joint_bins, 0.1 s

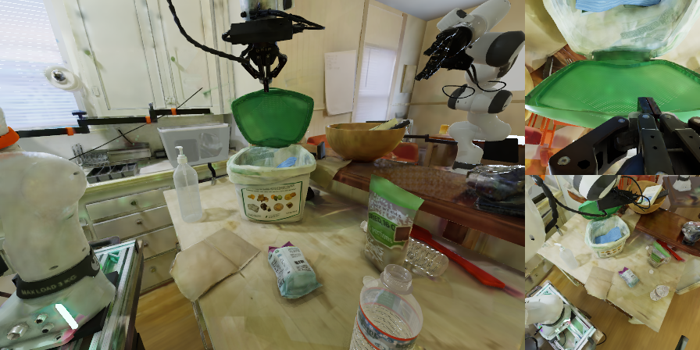R joints 50 -17 -45 -106 13 112 -57, 565 77 433, 27 42 -86, -85 53 -1, 0. Camera 283 -509 381, 38 86 -34, 91 -41 -4

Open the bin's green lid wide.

127 135 128 135 131 124 127 0
